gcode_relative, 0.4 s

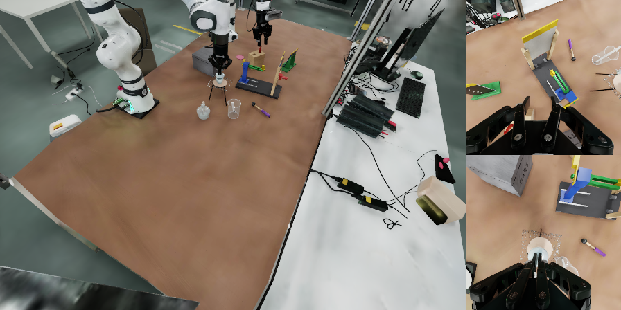R 353 -229 195, -1 2 -100, 96 29 -1, 7. L 461 109 244, 24 -17 -95, -43 -90 5, 51. Camera 860 -1147 876, -22 54 -81, 89 46 7

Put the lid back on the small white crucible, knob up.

T1 G91 G1 X-0.2 Y0.4 Z-3.7 A0.0 B0.0 C0.0 S0.0
T2 G91 G1 X-22.6 Y-39.8 Z-17.4 A3.6 B6.8 C14.2 S52.5
